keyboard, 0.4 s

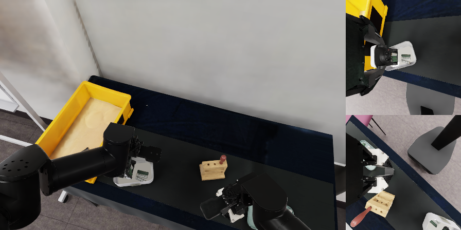R 202 1008 200, -1 100 1, -42 -1 91, 30. L -194 953 364, -16 99 6, -16 4 -99, 76. Camera 1058, 0 84 53, 100 0 0

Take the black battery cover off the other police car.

R> x1 L> d24 r1 s4 i3 j16 x40
